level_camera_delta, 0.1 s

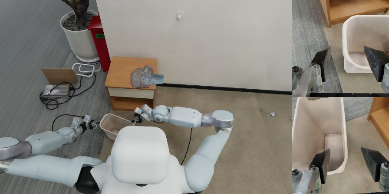R -94 1136 550, -63 74 23, 38 5 92, 49. L -367 1141 530, 32 71 63, 92 -7 -39, 50. Camera 1483, 0 84 55, 100 0 0

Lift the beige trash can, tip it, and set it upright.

done
